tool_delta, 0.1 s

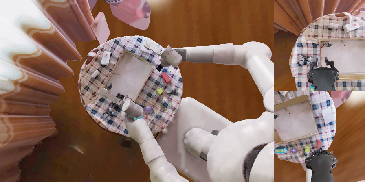R 124 1279 278, -8 99 8, 66 -1 75, 0. L -129 1354 94, -42 88 23, 47 -1 88, 33. Camera 1423, -1 99 11, 100 1 0

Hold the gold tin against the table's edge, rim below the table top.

R500500500500500500500 L494500511500500500485
